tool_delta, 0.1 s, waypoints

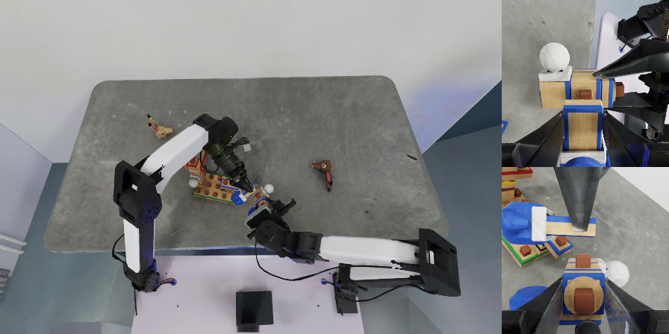R 38 780 300, -29 48 83, 78 -39 50, 31. L -3 759 341, 59 65 -47, 14 -66 -74, 31. Camera 918, 0 88 48, 100 0 0

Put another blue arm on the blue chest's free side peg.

R500500500500500501469 L503501506499502501469
